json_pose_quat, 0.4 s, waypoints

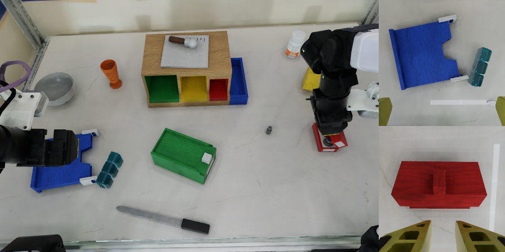R 301 -291 70, -3 -23 -97, -100 4 2, 19. L 199 315 181, 41 3 -91, -1 -100 -4, 93. Camera -41 14 619, 54 4 -84, -1 -100 -5
{"right": {"position": [0.301, -0.291, 0.070], "rotation": [0.092, 0.689, -0.715, 0.074], "gripper": 0.019}, "left": {"position": [0.199, 0.315, 0.181], "rotation": [0.019, -0.977, 0.009, -0.212], "gripper": 0.093}}

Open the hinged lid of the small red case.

{"right": {"position": [0.303, -0.330, 0.055], "rotation": [0.092, 0.690, -0.713, 0.087], "gripper": 0.018}}
